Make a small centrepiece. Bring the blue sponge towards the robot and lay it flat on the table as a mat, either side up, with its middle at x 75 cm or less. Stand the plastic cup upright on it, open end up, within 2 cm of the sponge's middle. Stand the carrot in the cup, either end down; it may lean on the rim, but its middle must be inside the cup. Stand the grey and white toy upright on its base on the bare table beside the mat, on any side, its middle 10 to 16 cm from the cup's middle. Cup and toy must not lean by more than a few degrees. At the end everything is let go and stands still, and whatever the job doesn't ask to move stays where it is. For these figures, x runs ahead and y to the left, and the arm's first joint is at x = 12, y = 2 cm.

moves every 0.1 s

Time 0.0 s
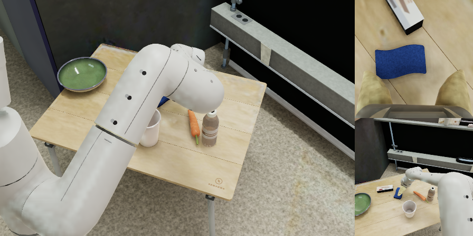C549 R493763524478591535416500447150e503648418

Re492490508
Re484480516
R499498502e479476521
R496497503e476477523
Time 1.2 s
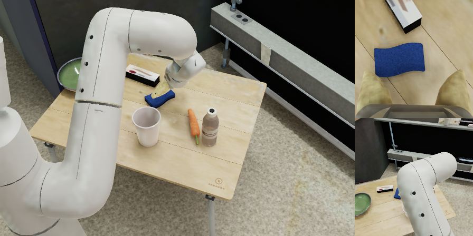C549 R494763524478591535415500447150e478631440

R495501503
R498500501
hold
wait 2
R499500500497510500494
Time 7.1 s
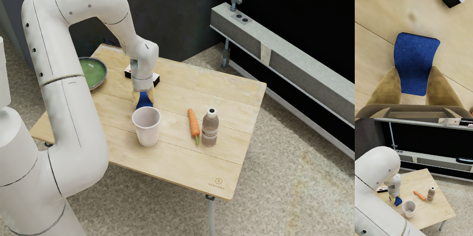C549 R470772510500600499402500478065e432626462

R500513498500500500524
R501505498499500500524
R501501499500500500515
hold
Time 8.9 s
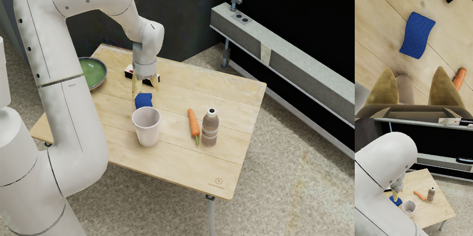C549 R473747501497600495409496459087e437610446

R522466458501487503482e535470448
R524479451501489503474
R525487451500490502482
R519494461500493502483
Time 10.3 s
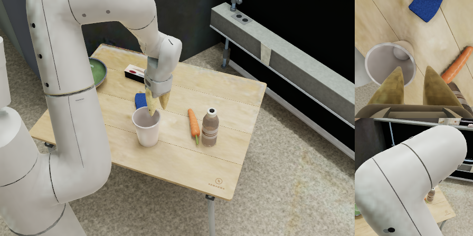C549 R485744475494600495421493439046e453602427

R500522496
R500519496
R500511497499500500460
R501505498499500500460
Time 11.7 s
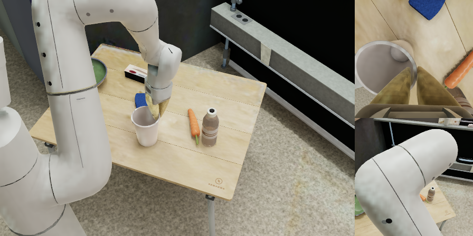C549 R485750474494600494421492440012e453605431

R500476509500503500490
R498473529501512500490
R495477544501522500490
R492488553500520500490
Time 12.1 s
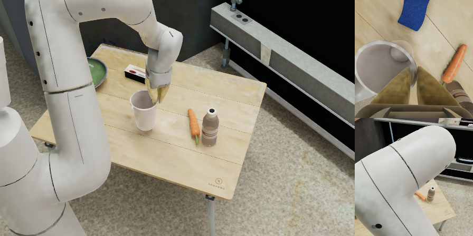C549 R484740486492600496409491459012e449604433

R492496555500517499490
R493501552500514499490
R494503548499511499490
R496504537499509499490
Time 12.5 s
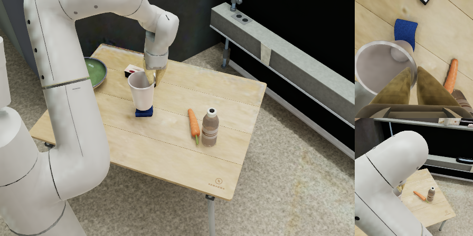C549 R481739506492600497403491478012e442611445

R497504527499507499490
R499503513500504500490
R500502505
hold
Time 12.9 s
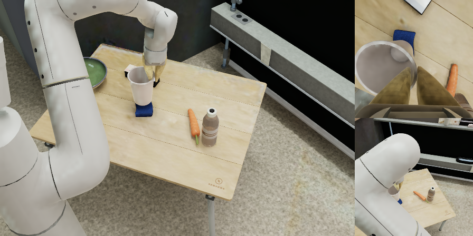C549 R481740511492600498402492483012e440615449

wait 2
R500506500
R500511501
R500513500
R501512499
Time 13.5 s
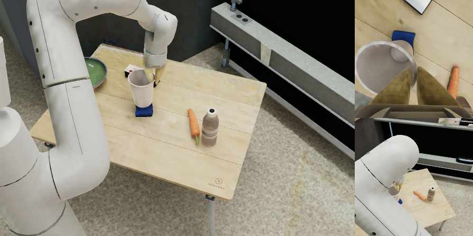C549 R481744512492600498402492483012e441616450

R501507499499500500529
R501503499499500500529
R500500500500500500522
R500500500500500500505
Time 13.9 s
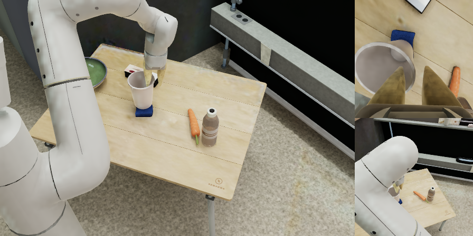C549 R481745511492600497402491483039e441617451

hold
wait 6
R502483500
R503466500
R519458490502500498500
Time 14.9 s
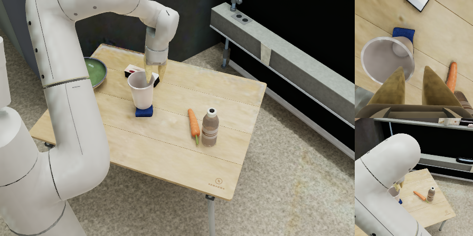C549 R483737510492600496402492483040e441614448

R531460478
R542470465501501498506
R549481460501501497506
R551489455501501497509
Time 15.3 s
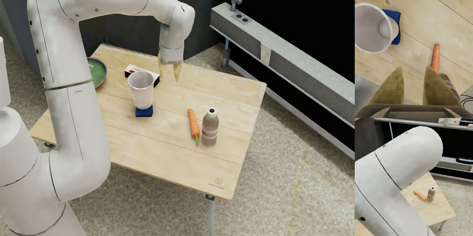C549 R499727497496600497402495482046e447607437

R552492454501502498507
R552495454501502498509
R553497453501502498506
R552499454500502498509
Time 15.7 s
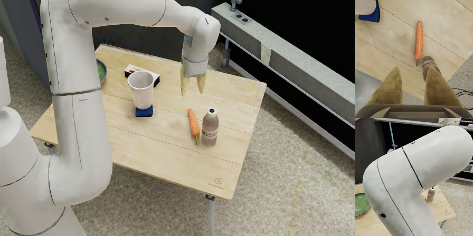C549 R516726481498600498402498482055e455606430

R550499455500502498507
R539500465500501499507
R530500473
R516501486
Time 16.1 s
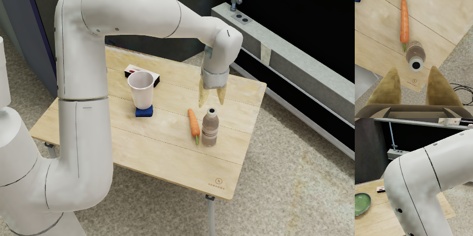C549 R532726468499600499402499482064e463606424

R506501494
hold
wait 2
R500512501
R501525501
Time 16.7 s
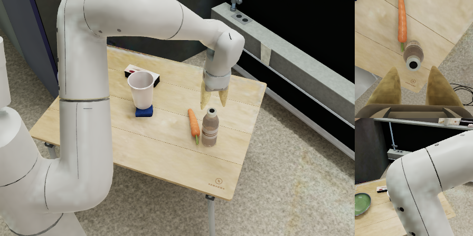C549 R533729467500600499402500483065e465608424

R500529498
R500527496
R500516496500500499460
R500506496500500500460
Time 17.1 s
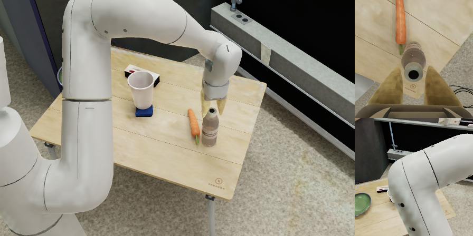C549 R533737466500600499402500483042e467611427

R500500499500500500460
R501499500500501500468
R501499500500501500471
R501499500500500500471
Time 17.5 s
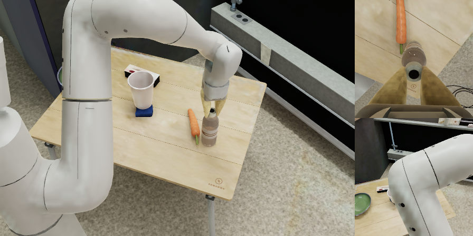C549 R533737466500600499401500483030e467610427

R501499500500500500471
R501493500
R501486500
R502480501
R501478502
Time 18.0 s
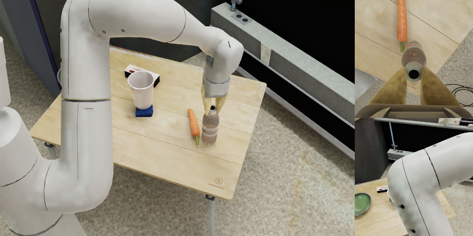C549 R533732465499600498401499483030e466609426

R501486503
R501494503
R500498501
R500498500
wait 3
R487491504
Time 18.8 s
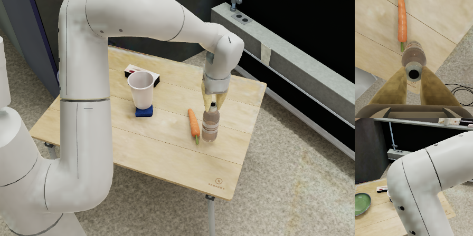C549 R532729466500600499401500483030e464607424

R473484509
R454481518
R442481523
R435488527
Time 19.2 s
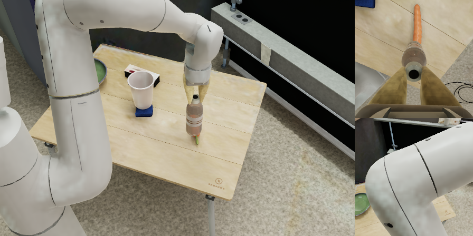C549 R519724469500600498401500485030e455601422

R433495529501497500490
R435509526
R438519525501497500490
R452525518
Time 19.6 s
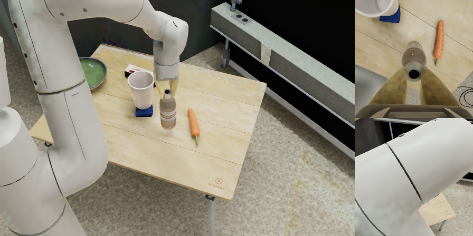C549 R493728479501600499401501484030e445597422

R464527513e496504513
R481524505e504505510
R494519500
R501511498500501500536
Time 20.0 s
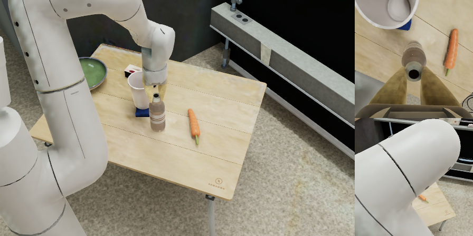C549 R485736482500600499402500483030e444598426

R501505497499500500536
R501501498499500500530
R500501500500500500510
hold
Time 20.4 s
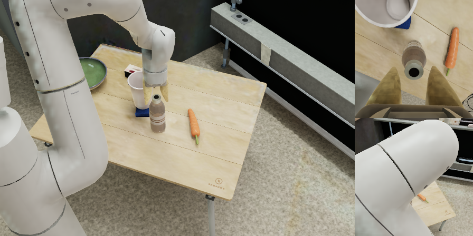C549 R485737482500600499401500483065e444599427

hold
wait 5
R503483499
R506467498
R527466495508500501500
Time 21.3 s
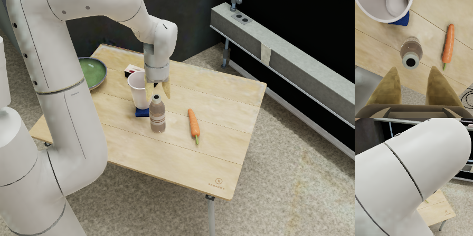C549 R488730480500600499402500482065e446596421

R546474490514500502500e537491453
R562490480515503503506e544499459
R568503477516504503506
R563526473513505502500
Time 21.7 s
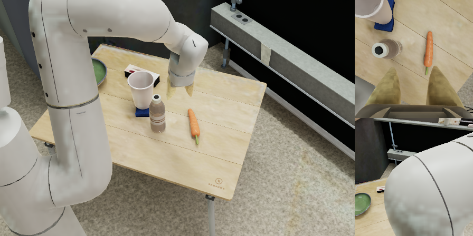C549 R505726478496598519402500480069e459596409

R555541473511505502500
R539542477507504502500
R530534480504504502500
R516518488502503501500
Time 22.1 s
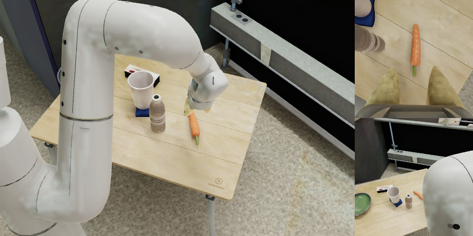C549 R521740472495594532401500483070e475604405

R507507493
R502501498
hold
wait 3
R500514501
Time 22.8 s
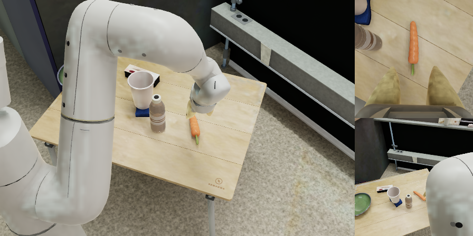C549 R522741471495594533401500485070e477605405

R499527502
R499539501
R501544500
R501544499
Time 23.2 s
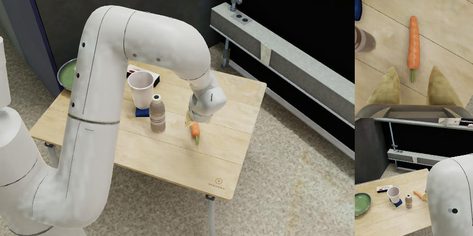C549 R521757473495594533401501484070e484613410

R501542498
R501534500
R500527502
R500522505
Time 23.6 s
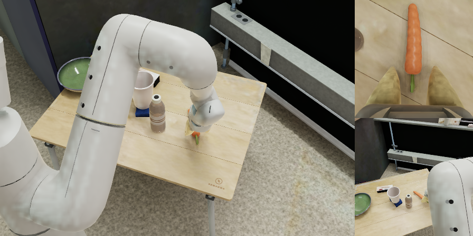C549 R521768474495594533401500485070e489621414

R499520506
R500512503500500500460
R500505501500500500460
R501500501500500500460
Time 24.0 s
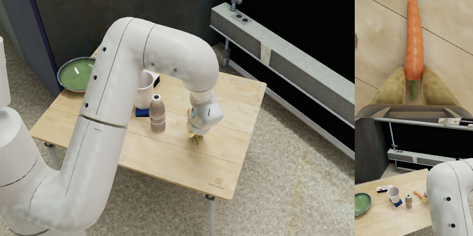C549 R521773475495594533401500485038e491625417

R501500501500500500463
R501499501500500500466
R501499501500500500467
R501499501500500499467
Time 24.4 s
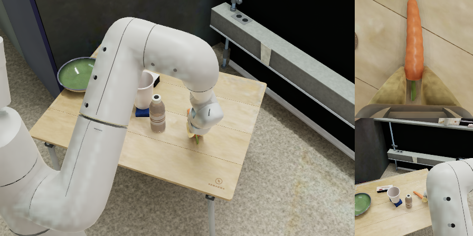C549 R521773475495594533401500485034e491625417

hold
hold
hold
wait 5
R499483501499501501490
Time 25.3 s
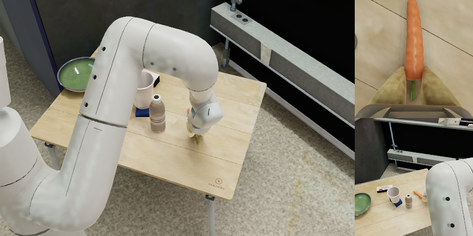C549 R521773475496594533401501485034e490624417

R497465502498502502490
R487447511492511507490
R477439517485519512490
R468436528482519512490
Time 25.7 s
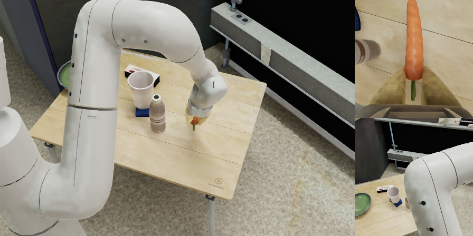C549 R517752474487598517402486511034e473613425

R465438531482519513490
R465439531483519513490
R468441526482520513490
R467447525481520513490
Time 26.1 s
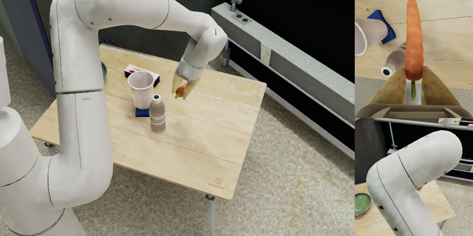C549 R505729482471596499413474543034e457611436

R466452526481522514490
R463460527480522514490
R462467526480522514490
R458477528480522514490
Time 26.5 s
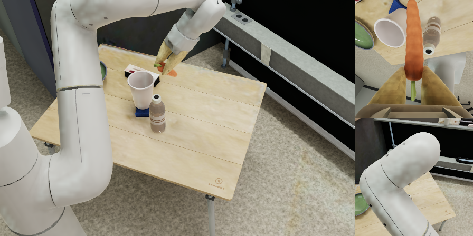C549 R489710492448584487440476576034e452619446

R456482529480523514490
R453490531480522514490e502516513
R452496531481521513490e504511508
R460499524487516511490
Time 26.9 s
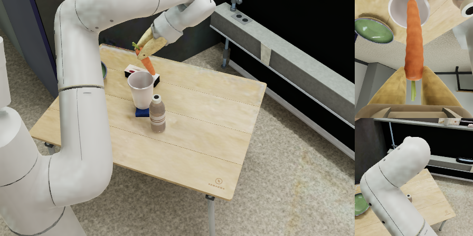C549 R467703505426566487477494597034e452625453

R470501518490512508490
R483502509494505505490e505501500
R493503502e507499496
hold
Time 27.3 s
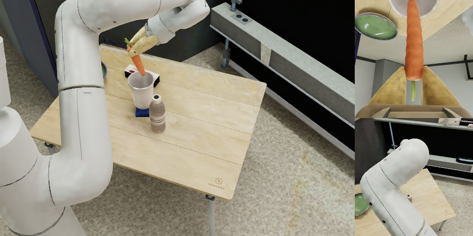C549 R461704509422561487485501599034e452627454

hold
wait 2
R502514501
R503528501
R503543499e515513503
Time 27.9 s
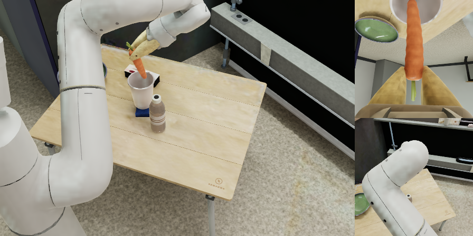C549 R462709509422561488484499599034e453629455

R504550498e519516504
R505545498
R505541499
R503533499
